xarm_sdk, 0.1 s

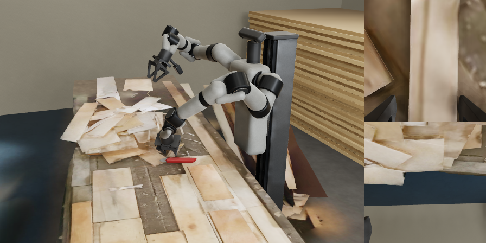R 403 -156 310, 55 2 -84, 1 100 3, 89. L 378 15 14, -29 -41 -86, -82 58 -1, 47. Camera 919 1637 781, -32 -88 -34, -94 34 0
right.set_servo_cartesian([403.0, -155.5, 310.2, 178.0, 33.0, 178.5])
right.set_gripper_position(841)
left.set_servo_cartesian([378.3, 15.2, 13.7, -179.7, -30.2, -125.4])
left.set_gripper_position(443)

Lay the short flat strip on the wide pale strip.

left.set_servo_cartesian([377.4, 16.2, 11.8, -180.1, -30.0, -125.2])
left.set_gripper_position(292)
